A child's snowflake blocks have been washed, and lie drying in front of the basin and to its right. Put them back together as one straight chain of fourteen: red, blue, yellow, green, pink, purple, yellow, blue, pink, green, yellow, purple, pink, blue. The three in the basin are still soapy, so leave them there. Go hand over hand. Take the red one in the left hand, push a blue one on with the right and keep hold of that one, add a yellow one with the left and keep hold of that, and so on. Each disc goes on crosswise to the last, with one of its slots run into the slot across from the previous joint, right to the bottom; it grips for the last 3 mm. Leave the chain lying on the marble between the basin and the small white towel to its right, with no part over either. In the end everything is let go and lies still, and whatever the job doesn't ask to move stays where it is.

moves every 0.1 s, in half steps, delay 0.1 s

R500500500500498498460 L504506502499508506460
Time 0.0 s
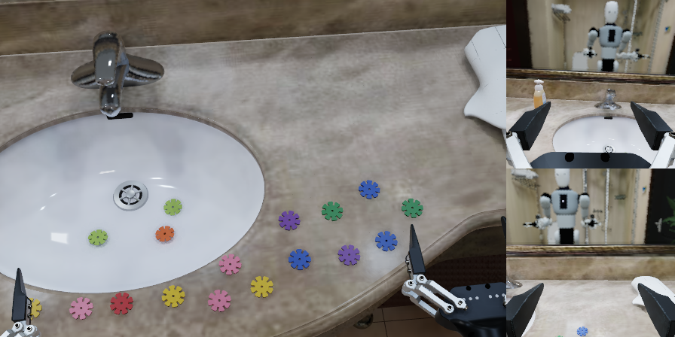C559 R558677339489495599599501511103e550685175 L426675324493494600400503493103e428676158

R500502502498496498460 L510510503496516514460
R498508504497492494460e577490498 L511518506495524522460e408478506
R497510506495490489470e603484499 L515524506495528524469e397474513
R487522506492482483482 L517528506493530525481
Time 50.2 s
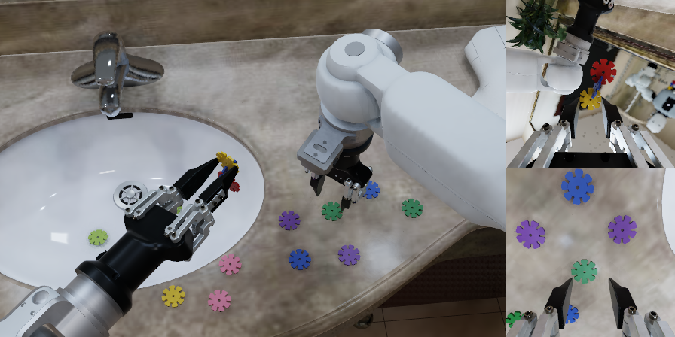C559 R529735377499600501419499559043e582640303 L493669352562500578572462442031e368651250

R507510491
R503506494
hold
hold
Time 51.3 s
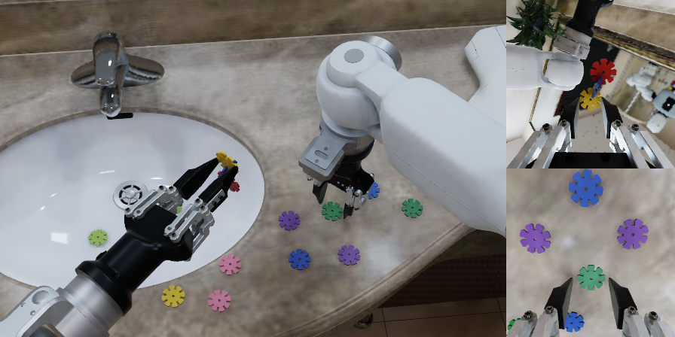C559 R530739375500600499419501559043e582641303 L493669352562500578572462442031e368652250

R500504502500500500496e501484504
Re501484504
hold
hold
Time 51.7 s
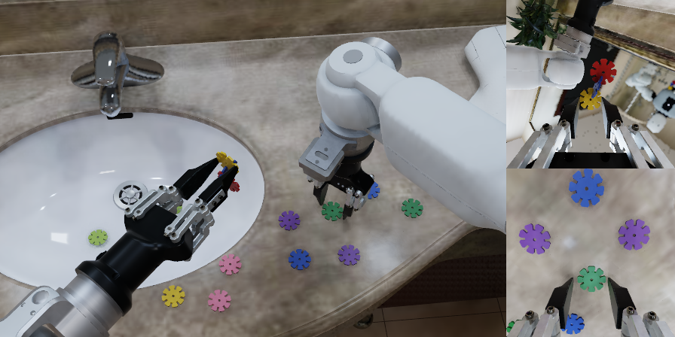C559 R530739375500600499419501559041e581640304 L493669352562500578572462442031e368652250

hold
hold
R500502500502500500476
R500502500502500500476
R500502500500500500483
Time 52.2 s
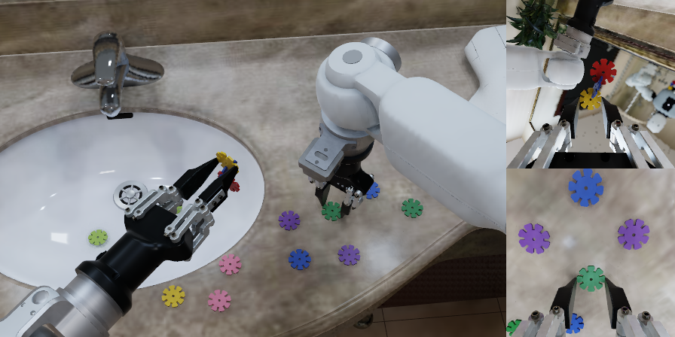C559 R530739376500600499419501559031e582639304 L493669352562500578572462442031e368652250

R500502500500500500487
R500502500500500500487
R500502500500500500487
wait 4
R500500500
R500496500
R500474500510496503490
R498452500519490507490
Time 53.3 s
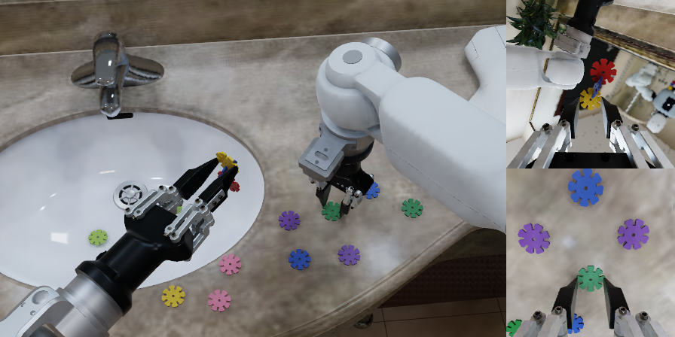C559 R529738375500600501418499558031e585638302 L493669352562500578572462442031e368652250

R500430500529484510490e583458462
R494420497535482513490e589458453
R495418489535480511490
R490420483535480511490
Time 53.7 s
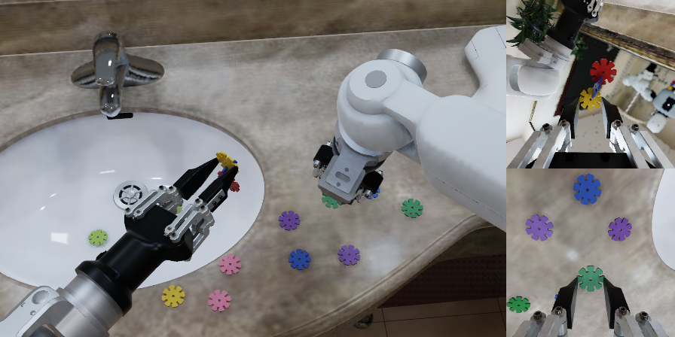C559 R528724374491597522413482545031e599632294 L493669352562500578572462442031e368652250

R486418482535480513490
R484418480535480513490
R484420480535482513490
R483422476533482512490
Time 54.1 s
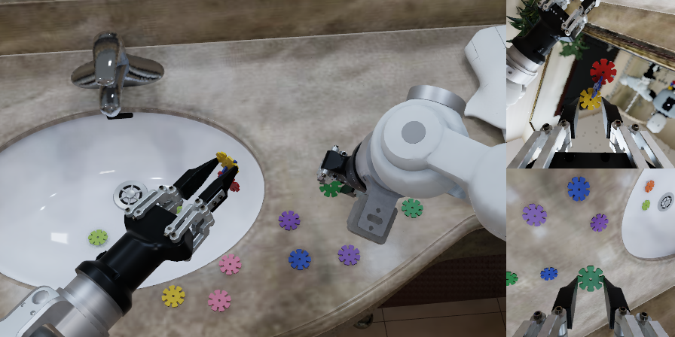C559 R525708371479587544410465526031e613628282 L493669352562500578572462442031e368652250

R485424474533482512490
R485426474535482513490e547498429
R485426472533482510490e543498429
R484430470531482512490
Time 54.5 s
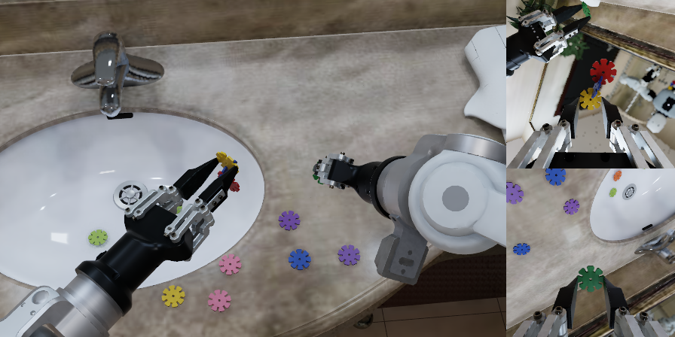C559 R521693365465573559411454504031e622626269 L493669352562500578572462442031e368652250

R483428472533482512490
R489430472533482510490
R487430472533482510490
R489430472533484510490
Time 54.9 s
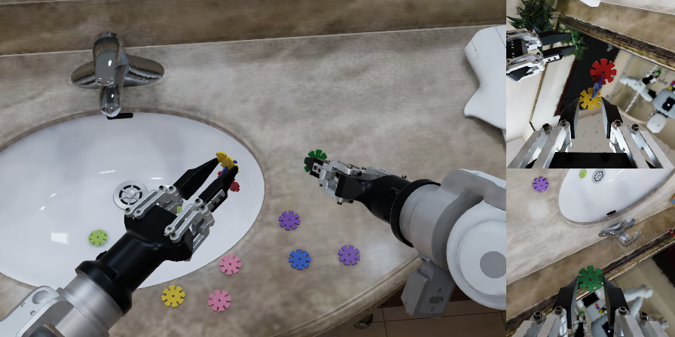C559 R517678360450553569417449479031e628623257 L493669352562500578572462442031e368652250

R485432472533482512490
R483434472533482512490
R481438473531484510490
R473440472531482510490
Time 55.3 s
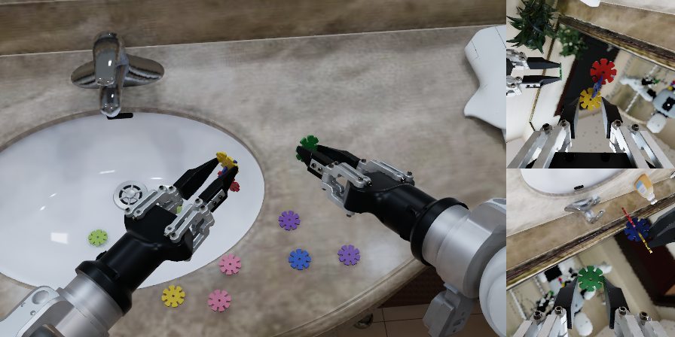C559 R514665355439533572424449459031e631620249 L493669352562500578572462442031e368652250

R458446479533482510490
R452456484533484510490
R441476488529482510490
R446494495523484509490
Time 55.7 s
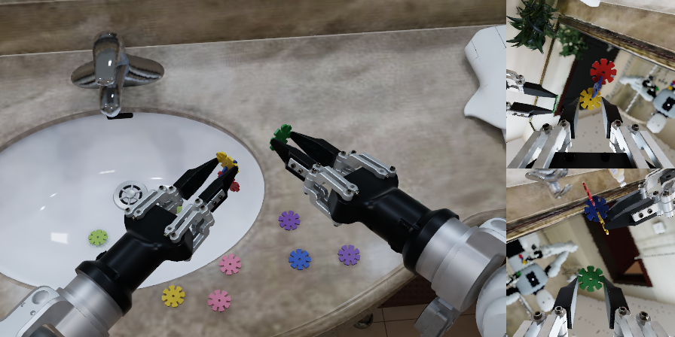C559 R504653350427509568436458436031e630623250 L493669352562500578572462442031e368652250

R454502500519488507490e483544534
R474502501510494503490e490532517
R484508502
R484508502
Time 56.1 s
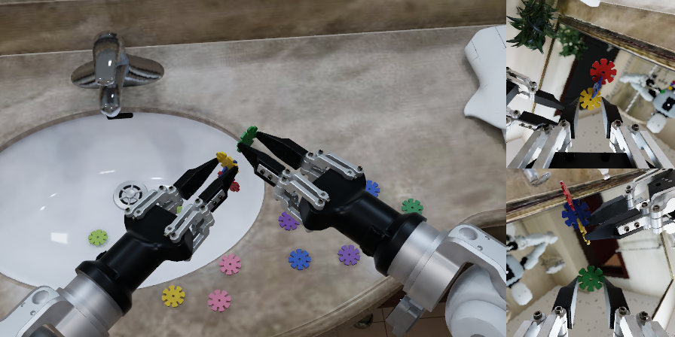C559 R498655350423502564440461430031e628628255 L493669352562500578572462442031e368652250

R482508500
R484508500
R488508500
R488508500
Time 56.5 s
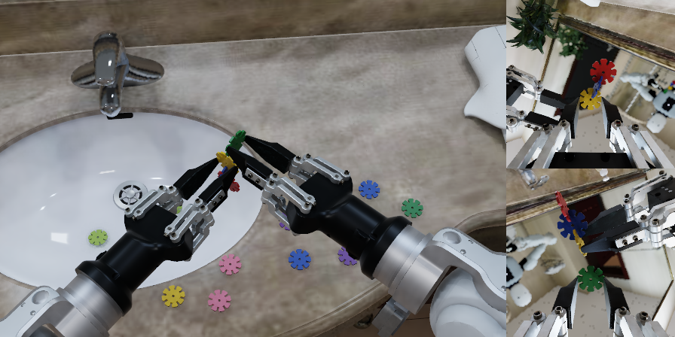C559 R494657350423502564441461429031e626631258 L493669352562500578572462442031e368652250

R490508501
R488506500
R492502501
hold
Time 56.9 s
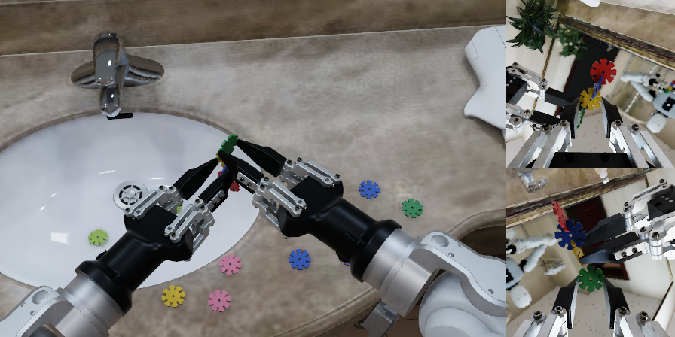C559 R492659350423502564441461429031e625632260 L493669352562500578572462442031e368652250

hold
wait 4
R502502500502498500490
R502506502
R504514502
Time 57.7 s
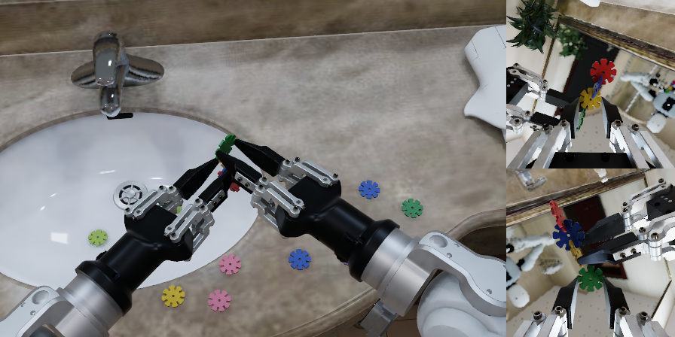C559 R492659350423501563441462429031e625633260 L493669352562500578572462442031e368652250

R500516500
R500518498 L500498500
R500520498 L498494500
R500516498 L498492500502500498490
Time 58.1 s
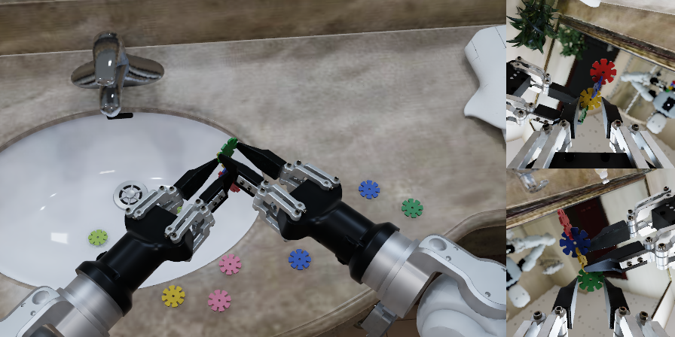C559 R492661350423500563441462428031e625634261 L493670352562501578572462442031e368652250

R502518498498500498490 L498486500
R504522499497500496490 L500480500504500497490
R504524499495500495490 L500480500
R504522501 L500482502
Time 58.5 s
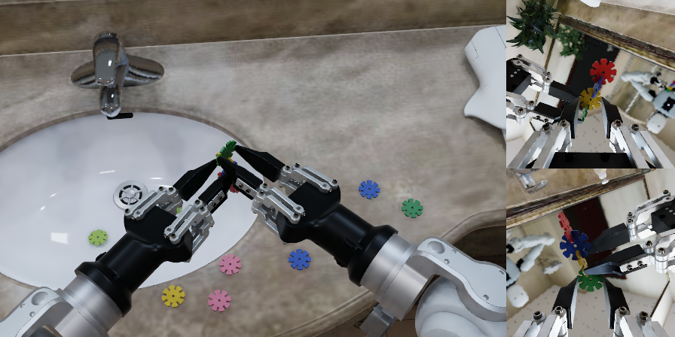C559 R492662350422500563442463428031e625634261 L493669352562500578572462442031e368652249

R504518501 L500482502
R504518501 L500482502
R504518501 L500482502
R504518501 L500482502
R504518501 L500482502
R504518501 L500484502
R506518501 L500486502
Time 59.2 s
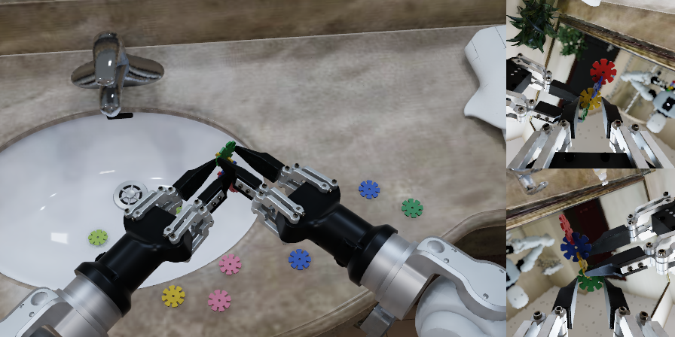C559 R492662350422500563442463428031e625634261 L493669352562500578572462442031e368651249

R506520499 L500488500
R506522499 L500490500
R506524499 L502492500
R506524499 L502494500
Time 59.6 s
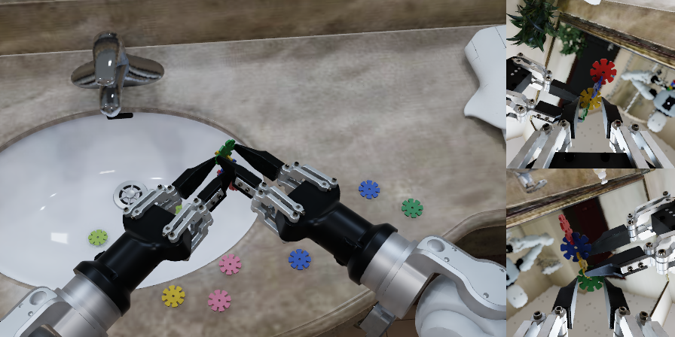C559 R492661350422500563442463428031e625634261 L493668352562499578572462442031e368651249

R506524499 L502494500
R506526499 L502494500
R506526499494500497490
R506528499494500497490
R506528499495502495490
R506530499495502495490
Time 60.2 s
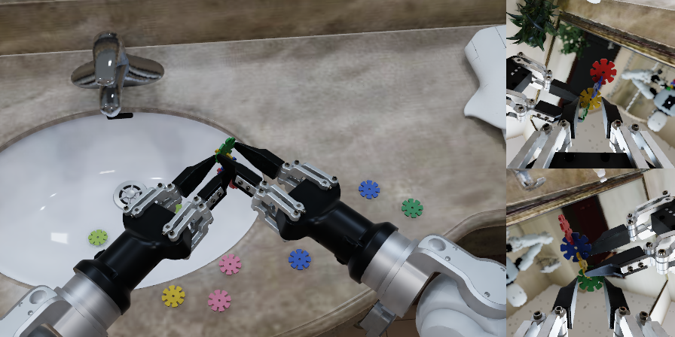C559 R492660350422499563442463427031e625634261 L493668352562499578572462442031e368651249

R506530499495500495490
R506530499495500495490
R506530499493500495490
R506530499493502495490
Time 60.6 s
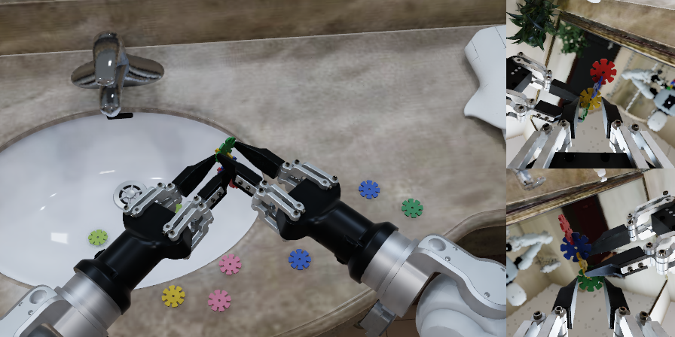C559 R492660350422499563442463427031e625634261 L493667352562499578572462442031e368651249

R504520499496502498490 L500512500498500502505
R502510500498500500490 L500522500496500503500
R502514500 L500522498496500503514
R502516500 L498522498496500503514
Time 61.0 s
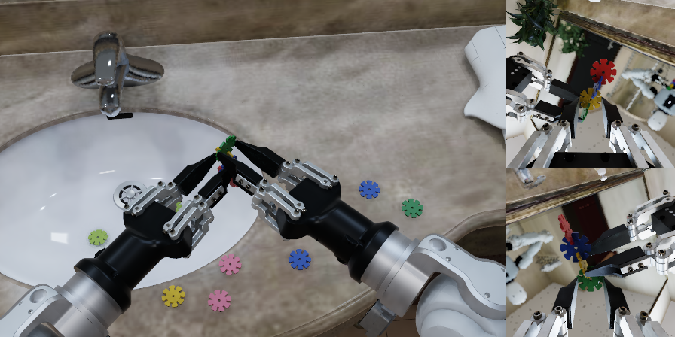C559 R492660350422498563442463427031e625634261 L493667353562498578572462442034e368651249

R502514498 L492526487496500503510
R500514498 L485530476496502503500
R502514500 L473538462483498506500
R502512500 L463546455473492509500
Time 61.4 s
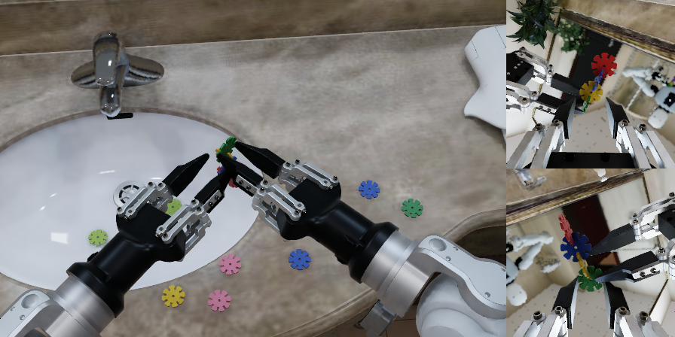C559 R492661350422499563442463427031e625634261 L491666350562498579572462442043e366650247

R504504501 L464560463464486510500
R508496501 L463580475458484511500e489492474
R514496502 L468588484456484512500
R518498502 L469592492456484512500
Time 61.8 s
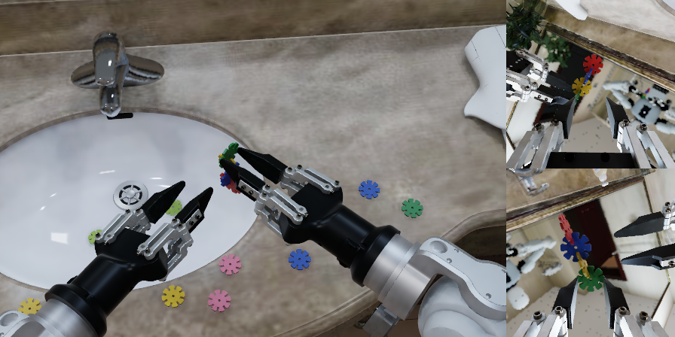C559 R493663350422501563442462428031e625634260 L484672346554517583579454458043e363646242

R520498503e506502483 L480590497458484513500
R520498503e507504481 L484590500458484513500
R524498505 L496590499456484512500
R526500505 L498590504458484513500
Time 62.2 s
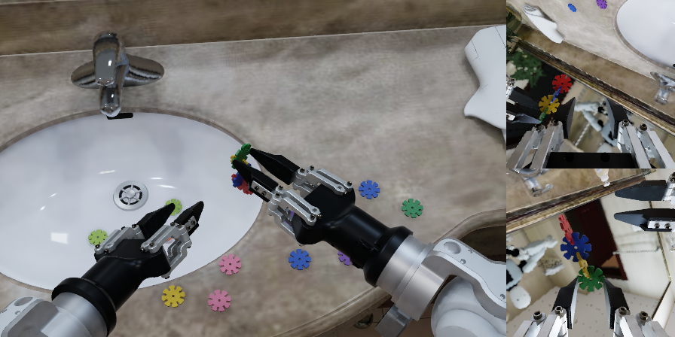C559 R497664350422501562442462428031e626633257 L481686347540545580585450485043e367649249

R528500506 L505588505458486513500
R528498506502502500490 L505590507458484513500
R529498506 L509582507460484513500e565542563
R530498504 L509584507458484515500e568538563
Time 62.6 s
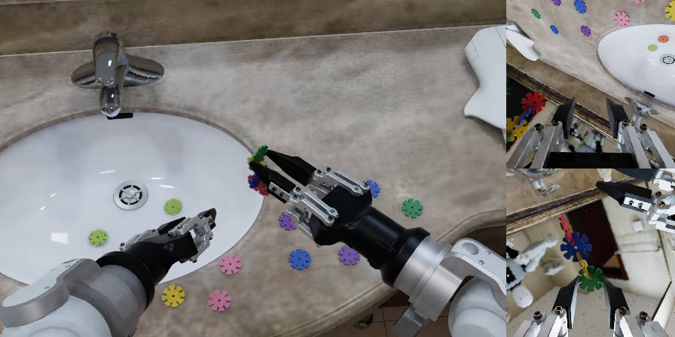C559 R502665351422501563442462428031e628632254 L485696349529566569588453508043e378655263

R529498506 L511584506458486513500
R529500506 L509582507458486513500
R529500506 L503584504458484515500
R529500506500502500490 L503582504458484515500
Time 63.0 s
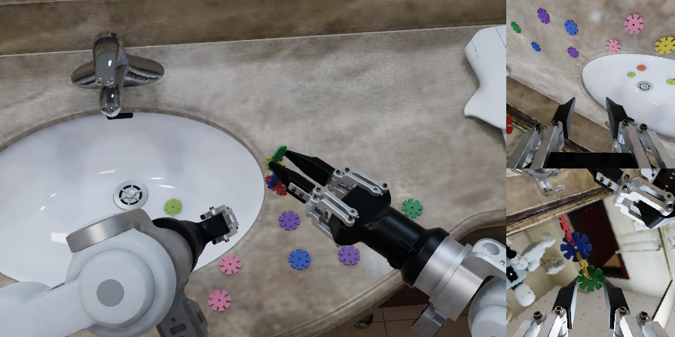C559 R507666351422501563442462428031e629630252 L489706351520582554588461527043e391659274

R528498504 L500584502458484513500e559480558
R526498503 L496584501458484513500e553468557
R526500503e504502484 L488584502460484517500
R524500505e504502484 L486586498460484515500
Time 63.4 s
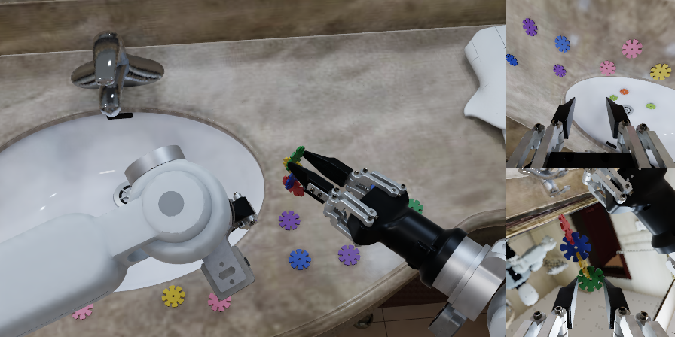C559 R513667352423501563441462429031e630628250 L494718352509595530585477548043e405656287

R520500503 L483584494462486513500e552478537
R516496502 L479572493466488512500e540468533
R512494504 L476558497474490513500
R508492503 L477546491483494510500
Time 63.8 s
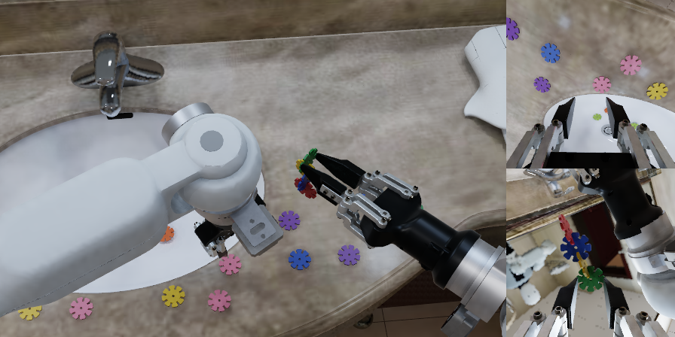C559 R516668352423502563441462429031e630628248 L494728353503599510580491559043e415651294

R506492503 L477544487487498508500e508478513
R504492502 L480544485487500506500e504468515
R504492502 L477540491489500507500
R504490502 L477538489489500507500
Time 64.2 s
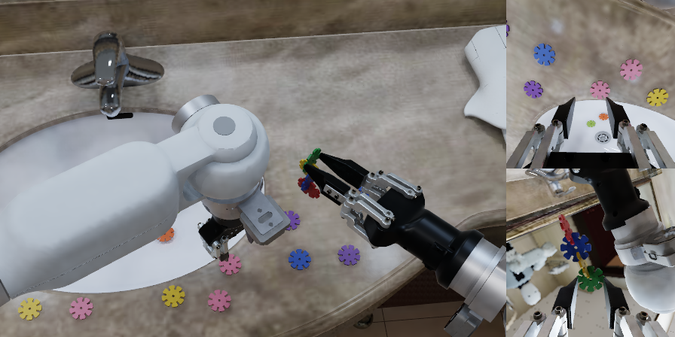C559 R516669352423502563441462429031e630628248 L494731353502600506579495561043e418648297

R504490502 L479540487489500507500e507480509
R504492502 L482540484489500507500e506472513
R504492502 L475536493491500507500
R504494502 L477530491493500505500
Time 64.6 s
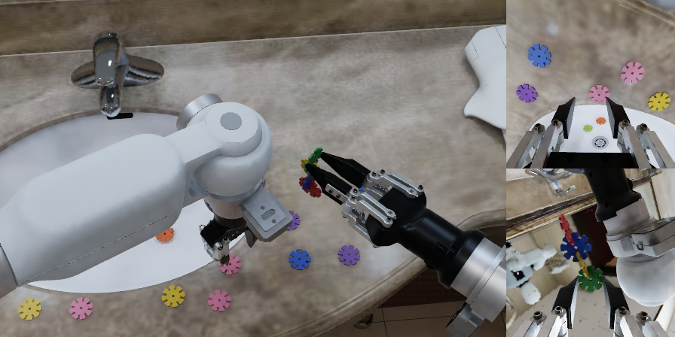C559 R517668352423501563441462429031e630628247 L494734352500600502579498562043e420644299

R502496502 L479526487494500503500
R502496500 L482524486494502503500
R502496500 L480524485494502503500
L480524485496502503500
L480524485496502503500
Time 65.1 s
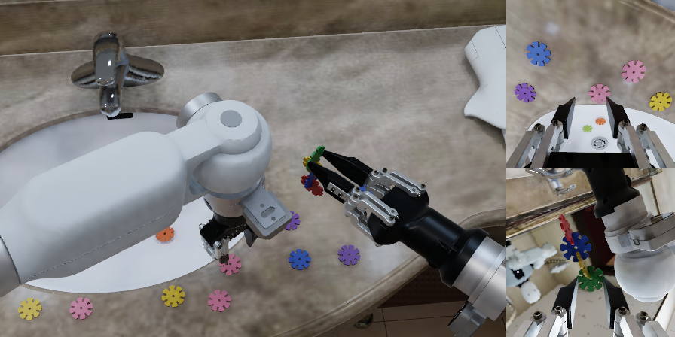C559 R517668352423501564441462429031e630627247 L494735353500600501578499562043e420644299

L487516488e500494502
L493508495e502492502
L494502501
L496502499
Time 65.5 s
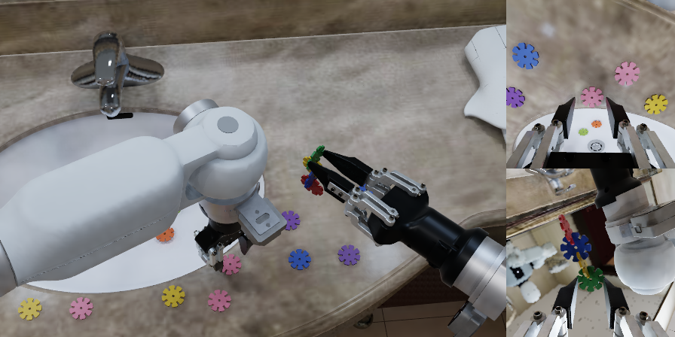C559 R517668352423501564441462429031e630627247 L492737351499600500579501561043e420644299

hold
hold
hold
hold
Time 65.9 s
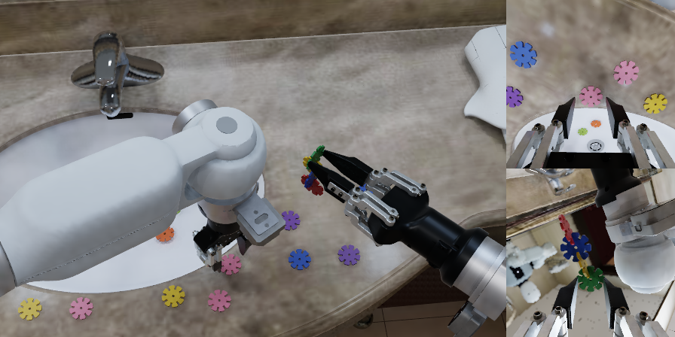C559 R517668352423501564441462429031e630627247 L491738351499600499579501562043e420644299

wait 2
L500506500
L500512500
L500512498
L500510498e507476509
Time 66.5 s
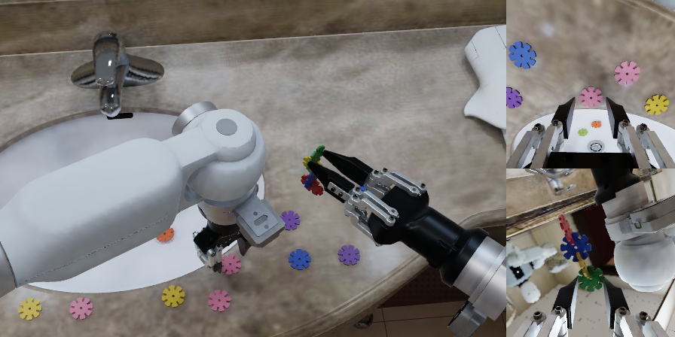C559 R517668352423501564441462429031e630627247 L491739351499600500579501562043e420643299

L502506500e507474511
L496502503
hold
hold
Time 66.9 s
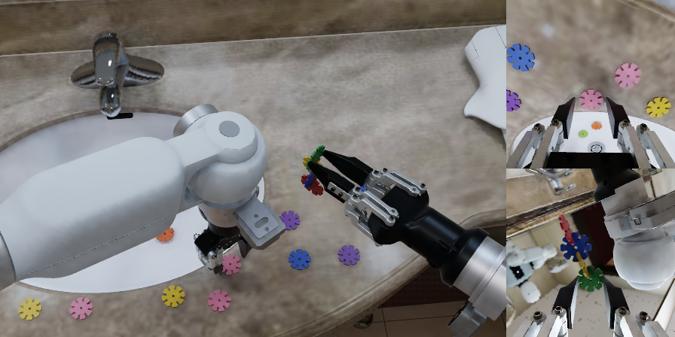C559 R517668352423501564441462429031e630627247 L492739351499600500579501561044e420641300

hold
L498502500500498502474
L498502500500498502474
L500502500500500500481
L500502500500500500488
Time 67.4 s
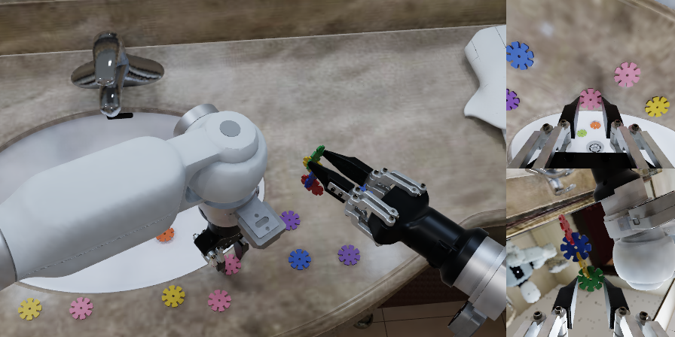C559 R517668352423501564441462429031e630627247 L491739351498600499579501562031e419640300

L500502500500500500488
L502502500500500500488
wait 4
L500498500
L500496500
L500472500510506497490
L500450500521510495490e454454498
L500432498529516494490e438444494
L499426494533520494490
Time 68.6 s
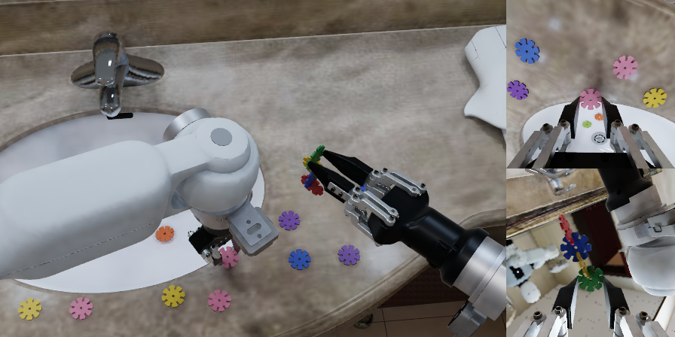C559 R517668352423501564441462429031e630627247 L490731352501599513582491557031e412635298

L498426488533520492490
L498426484533518492490
L496426483533518492490
L494428481533520492490
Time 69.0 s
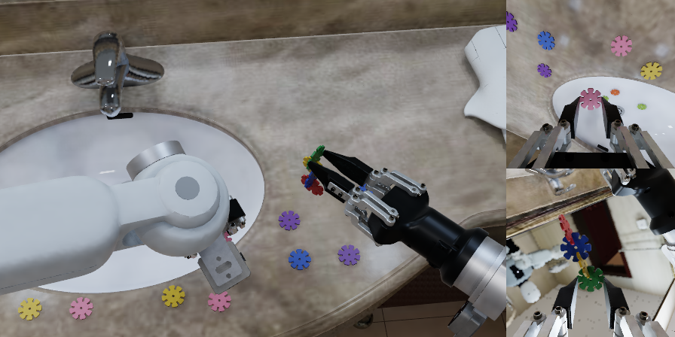C559 R517668352423501564441462429031e630627247 L488717352509592537587474542031e397627293

L490428483533520492490
L488428480533518492490
L486428482533518492490
L486430480533518492490
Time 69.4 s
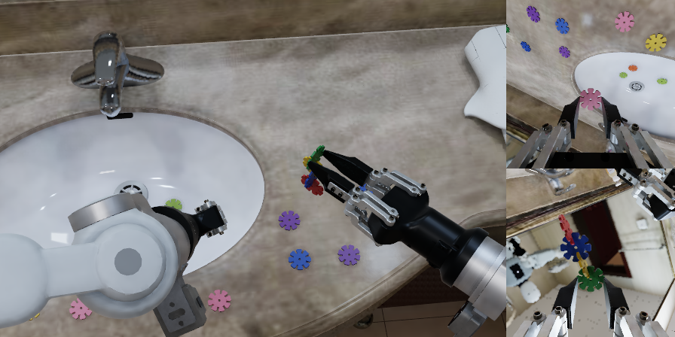C559 R517668352423501564441462429031e630627247 L485702351520580557590461522031e384622284

L486430482533518492490
L486432480533518494490
R490500499 L484430482533516494490e444504430
R482500498 L486430482533516492490e445508422
